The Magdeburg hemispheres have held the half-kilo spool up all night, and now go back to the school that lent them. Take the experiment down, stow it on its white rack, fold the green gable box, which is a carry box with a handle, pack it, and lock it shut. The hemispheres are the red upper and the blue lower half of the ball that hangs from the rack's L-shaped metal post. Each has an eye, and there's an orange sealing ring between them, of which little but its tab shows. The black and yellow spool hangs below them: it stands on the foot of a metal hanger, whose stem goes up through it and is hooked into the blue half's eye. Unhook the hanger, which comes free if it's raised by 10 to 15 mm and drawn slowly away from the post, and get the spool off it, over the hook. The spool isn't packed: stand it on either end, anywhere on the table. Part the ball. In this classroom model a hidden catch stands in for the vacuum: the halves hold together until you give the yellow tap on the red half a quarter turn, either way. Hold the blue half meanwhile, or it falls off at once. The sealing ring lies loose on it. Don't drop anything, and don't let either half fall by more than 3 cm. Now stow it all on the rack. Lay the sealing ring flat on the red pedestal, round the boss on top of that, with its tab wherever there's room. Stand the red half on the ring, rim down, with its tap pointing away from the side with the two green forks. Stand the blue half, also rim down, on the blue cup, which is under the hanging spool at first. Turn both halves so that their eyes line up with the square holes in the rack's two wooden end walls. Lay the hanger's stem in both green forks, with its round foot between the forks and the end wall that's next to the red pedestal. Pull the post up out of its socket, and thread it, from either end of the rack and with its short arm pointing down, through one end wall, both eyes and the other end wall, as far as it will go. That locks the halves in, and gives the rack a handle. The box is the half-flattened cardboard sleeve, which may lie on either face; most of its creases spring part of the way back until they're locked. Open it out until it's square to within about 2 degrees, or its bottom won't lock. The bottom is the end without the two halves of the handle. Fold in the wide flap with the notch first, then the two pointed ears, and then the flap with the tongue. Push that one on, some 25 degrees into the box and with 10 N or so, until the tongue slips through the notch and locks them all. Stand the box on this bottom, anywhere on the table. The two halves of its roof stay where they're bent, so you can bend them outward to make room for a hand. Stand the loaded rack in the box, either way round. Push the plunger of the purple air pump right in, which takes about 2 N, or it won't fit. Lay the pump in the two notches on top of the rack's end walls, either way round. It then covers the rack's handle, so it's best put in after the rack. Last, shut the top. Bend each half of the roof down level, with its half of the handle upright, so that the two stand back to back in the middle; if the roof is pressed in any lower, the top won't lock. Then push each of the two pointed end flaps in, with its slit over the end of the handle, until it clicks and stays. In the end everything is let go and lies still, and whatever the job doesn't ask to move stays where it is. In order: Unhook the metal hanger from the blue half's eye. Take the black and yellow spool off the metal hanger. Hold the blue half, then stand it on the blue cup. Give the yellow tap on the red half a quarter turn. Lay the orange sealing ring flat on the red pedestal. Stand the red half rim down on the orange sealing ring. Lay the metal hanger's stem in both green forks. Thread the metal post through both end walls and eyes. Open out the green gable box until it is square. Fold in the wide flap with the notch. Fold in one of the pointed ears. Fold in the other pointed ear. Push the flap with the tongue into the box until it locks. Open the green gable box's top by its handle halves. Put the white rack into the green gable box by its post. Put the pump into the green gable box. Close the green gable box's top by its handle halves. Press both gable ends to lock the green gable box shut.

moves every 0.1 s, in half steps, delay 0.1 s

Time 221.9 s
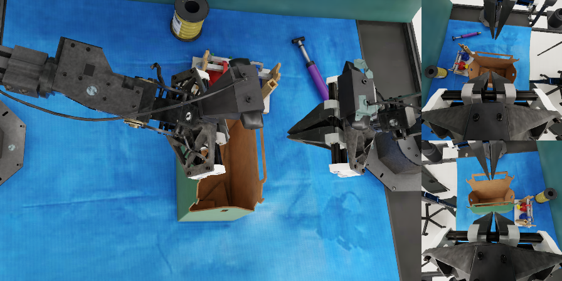C568 R563652306434575502502499600000 L536653304564575512517501401000

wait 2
R470500499498500502500 L490504500
R440500497 L480508497500502502500
R420504500500502502500 L472508497
R438506505 L478500495
R452516504 L486504495
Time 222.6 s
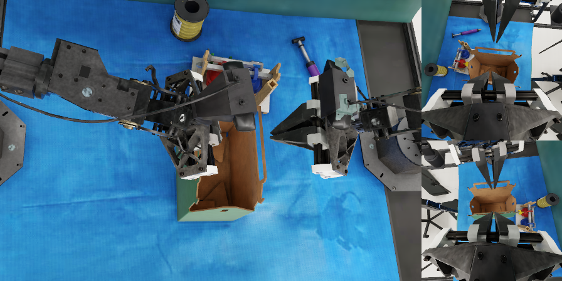C568 R552652305433574501502501600000 L532656305563577512516502401000

R456524502 L492510498
R472540505502502496500 L494518500
R490550506502502492500 L496522500498498500500
R508544504502500494500 L482520497
R522546503502500494500 L468518494
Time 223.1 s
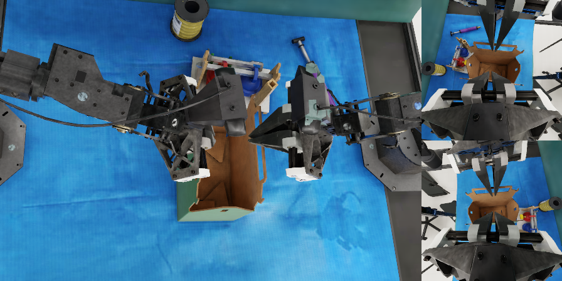C568 R547658305434575501502500600000 L531661305562577512516503401000

R536540504 L454514494498500496500
R548532504 L452512492500502494500
R560528503500500500500 L450516494500500492500
R564528503500498502500 L448520495500500492500
R562532503502498504500 L452532494500502492500
